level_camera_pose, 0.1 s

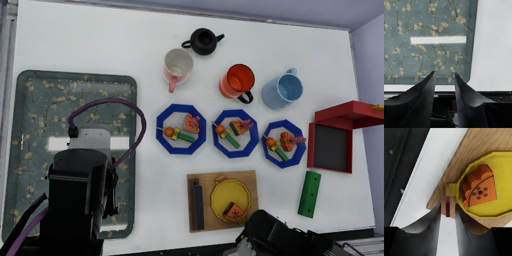R 297 640 -164, -24 96 -12, -51 -2 86, 18. L -78 512 -40, -2 91 42, 100 0 3, 24. Camera 708, 21 97 15, 98 -21 0
R574660209476596488449498586018 L481628240498591542600500503024

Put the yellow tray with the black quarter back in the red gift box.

R574661209478597487449500586018
